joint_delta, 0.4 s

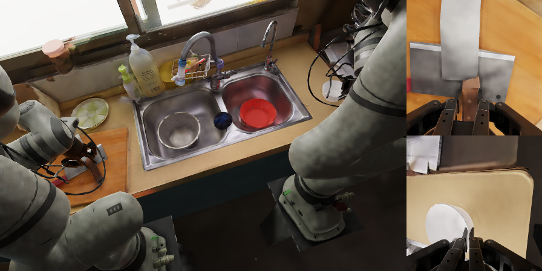R joints -10 7 -37 -152 73 158 -26, 296 -621 71, 37 0 -93, -93 0 -37, 5. L joints 15 10 5 -153 0 159 -2, 377 445 36, -4 -1 -100, 38 -92 0, 29. Camera -127 33 831, 51 -7 -86, -29 -95 -9

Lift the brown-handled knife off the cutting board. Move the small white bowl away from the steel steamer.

R499522514506556497458495 L500500500500500500500472
